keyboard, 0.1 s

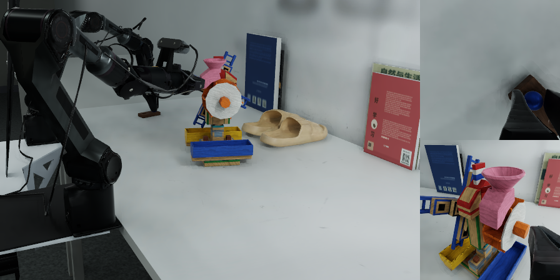R -22 216 1121, 71 17 68, 70 -1 -72, 0. L -197 420 1711, 18 98 -1, -8 1 -100, 27. Camera 451, 0 30 95, 100 -1 0

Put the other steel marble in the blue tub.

R> f1 L> x3
